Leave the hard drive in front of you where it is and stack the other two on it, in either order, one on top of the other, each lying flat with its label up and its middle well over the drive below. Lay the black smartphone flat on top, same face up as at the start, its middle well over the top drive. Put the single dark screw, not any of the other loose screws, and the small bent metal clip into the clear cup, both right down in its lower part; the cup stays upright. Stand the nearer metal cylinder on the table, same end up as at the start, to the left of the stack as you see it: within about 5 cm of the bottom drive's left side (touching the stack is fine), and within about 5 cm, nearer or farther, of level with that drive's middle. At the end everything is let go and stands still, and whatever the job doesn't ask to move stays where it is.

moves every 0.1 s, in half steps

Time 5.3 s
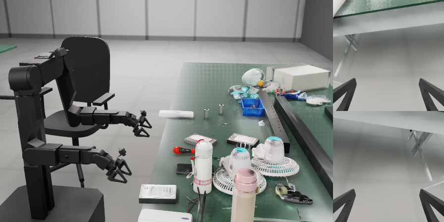C520 R455724631581556481488484402099e338698640 L475721765585553499490514402099e359698785

R488492504505500507500 L486494486497502508500 B500500498
R475490510510498515495 L471492478496502517500
R469472510512496514487 L460476461491502520488
R460468504515498518489 L445480443487504524488
R465472495510500515500 L452484446490506518494
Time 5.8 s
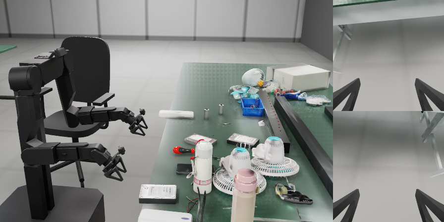C520 R448723635570571490492494400086e337698639 L468718759575566495487508401086e357699782

R467468497508500513491 L454484448491506520493
R460472504513498520491 L446484449490504526492
R466472501510498515495 L454480448491504520500
R467470497510498515491 L452480446489506520492
R458474502513498520491 L446484447490504526492
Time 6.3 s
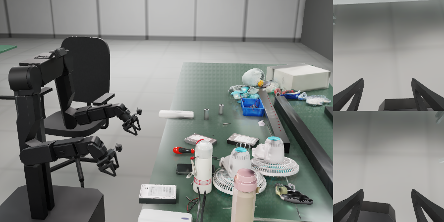C520 R438718637555584502494507400070e335697638 L457715748559580488483498402072e356700777

R467472497508500513495 L455482452491504520500
R467470499510500513490 L454480446489506520492
R456474504515498520490 L448480449489504524492
R464474499510498515495e490486461 L458478449489504520500e507500491
R459478498510498513488e482482448 L458478445489504520492e514498496
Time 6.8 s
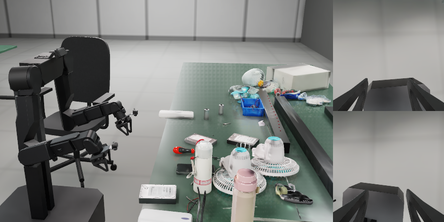C520 R429713639540590515493520402055e334696634 L444712735540589479482485403060e358699773

R442484502511492519487 L452478450493506523492
R445490510510494517493 L463474457492506517500
R438500503502490514484e460454415 L462482487512516512491
R432506516511490508483 L453486466500510516490
R420514522511490508491 L443484442496514517495
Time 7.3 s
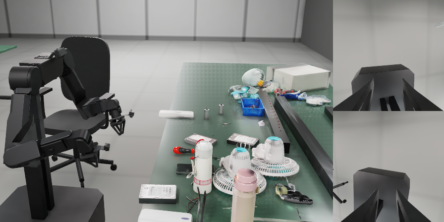C520 R414712643526592529496531405027e326687616 L433708723523593471484474405043e381688795

R449510511507496505500e459472465 L463490465497508510500e563460517
R460512502503496495486e455460454 L473494480501506504491
R449524499499490490486 L460502473497502510491
R426544517503492493493 L443504452494504513495
R443534514504496499500e445470482 L458500460493504509500e522492485
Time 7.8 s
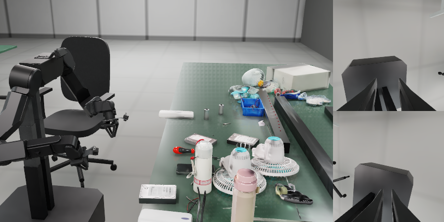C520 R400719645528589535501536407012e310681611 L423708714514593467485469406034e389685793

R461528510503496490494e455468480 L457502456495504505491e520496481
R466532501495490477494 L460506457496504499491
R439556509498494484500 L444514447494504501495
R452544505 L452512460495502505500e505504477
R473532498498502498496 L448520463496504503492e503504479
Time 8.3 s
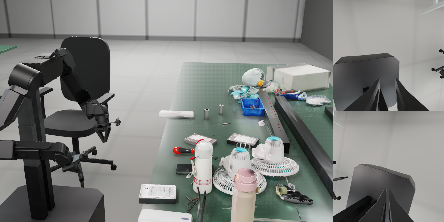C520 R392726649538584537511536407004e299675610 L415711704513592463485465408024e390687786

R488526498499500490500 L458520462499502492492
R476532499499498490500 L447528453495500495500
R473534494 L446524461
R481520495 L449534471500500498494
R495508497 L463540469502496486494
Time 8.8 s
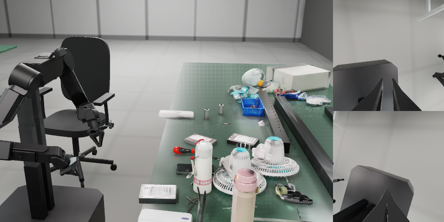C520 R390730648544582537515534407000e295674610 L409714695526588460481464408012e384692780

R499504496 L433554453499498492500
R499504496 L443540468
R499504496 L456536478502500500500
R499504496 L472532476502498488500
L453538468501498494500e429520472
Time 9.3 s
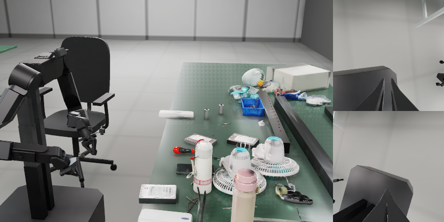C520 R390730648544582536515533407000e295674610 L401722687537584460479465409010e371697773

L448538473502500500500e434518477
L465530483502498500500
L478524489502498498490
L478520489500498500490
L475520492500500502500
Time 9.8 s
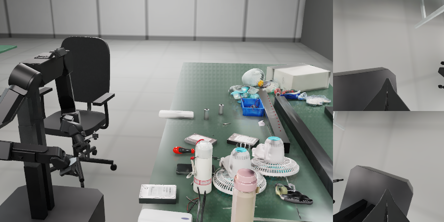C520 R390730648544582536514533407000e295674611 L395726682541582460478466409000e362700769

L478516491500500500500
L481516493
L477518491502498502500
L480516491
L481514495
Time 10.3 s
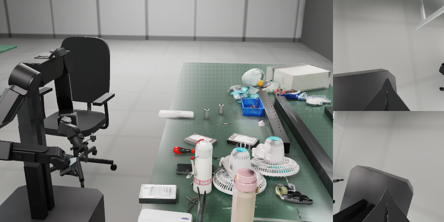C520 R390730648544582536514533407000e295674611 L394729680544581460478467408000e358701768

L488508500
L490506501
L490506501
L490506501
L490506501
L490506499
L494502499
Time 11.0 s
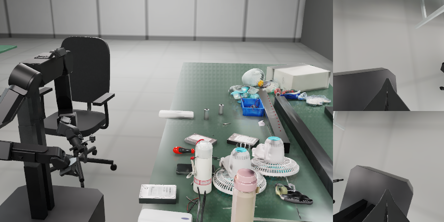C520 R390730648544582536514533407000e295674611 L392730680543581461479467408000e357701768

hold
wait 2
R500484500e500486500 L500484500e498486502
R500470500e500472500 L500470500e498472502
R500458500e500458500 L500458500e500458502
R500446502e500448500 L500448500e500448502
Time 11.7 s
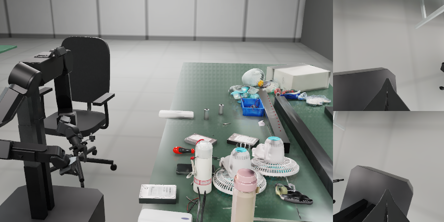C520 R390729648544582536514533407000e295672611 L392728680543581461479467408000e357699767

R500438500e500440500 L498440500e500438502
R500430502e500432500 L498432500e500432502
R502422502e500424500 L502424498e500424502
R502418502e502416500 L499420494e500416502
R505412503e502410502 L501414492e501408504
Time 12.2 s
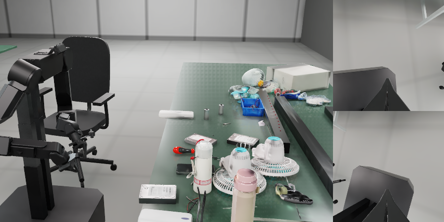C520 R389724648544582536512534407000e294668611 L392722681542582462479468407000e357695767

R502412502e503404504 L501414494e501400506
R502410500e503398504 L503416495e499392508
R504410499e503392508 L501416494e499384510
R504410499e504388512 L503416495e500376512
R504412499e504382514 L503414493e498366514
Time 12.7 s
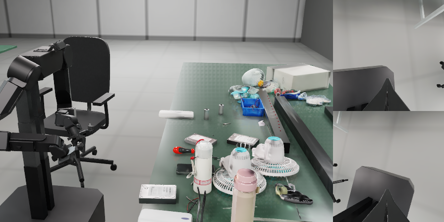C520 R390715648544582536512534407000e294663609 L391714681542583462479468407000e357692766

R502426500e503390518 L507428495e498372516
R500440502e503400522 L507442493e499378518
R500436500e503392522 L505438495e499370518
R500442500e503398522 L506442499e499376518
R500434500e503390522 L510432497e499368518
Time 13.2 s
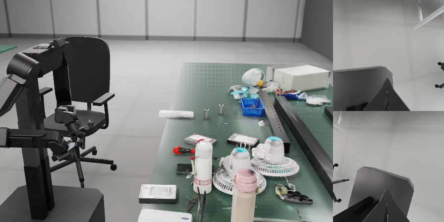C520 R390710648544582536513534407000e294659608 L391709681542582462480468408000e357688765

R500440500e503396522 L506440497e499374518
R500432500e503390524 L510432497e499366518
R500438498e503394522 L506440497e499372518
R502444500e503402522 L508444497e499378518
R502436498e503394524 L506438497e499370518
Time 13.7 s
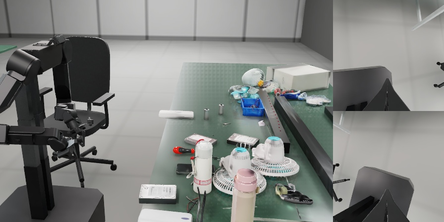C520 R390706648544582536513534407000e294655608 L391706681542582462480467408000e357684765

R500440500e503398522 L506442499e499376518
R502432500e503390522 L508434497e499368518
R500440500e503398522 L506440499e499374518
R500432500e503390522 L508432497e499366518
R500438500e503396522 L506440497e499372518
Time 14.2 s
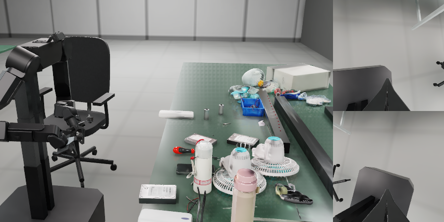C520 R390703648544582536512534407000e294651608 L391702681542583462480468408000e357680765

R502444500e503402524 L509444495e499378518
R500436500e503394522 L506438497e499370518
R502440500e503398522 L506442499e499376518
R502432500e503392524 L510432497e499368518
R500440498e503396522 L506440499e499374518
